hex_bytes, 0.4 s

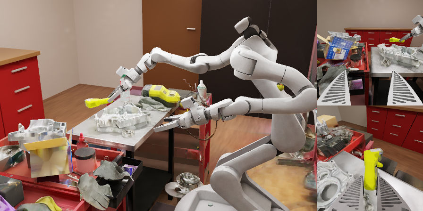R -301 677 1971, -72 69 -13, -17 0 98, 37. L 12 650 1507, -86 37 35, 37 -1 93, 119. Camera 797, 0 34 94, 100 0 0

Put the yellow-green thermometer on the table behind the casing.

7627A4A1A8047CF7F9FFF80080080080080080002C
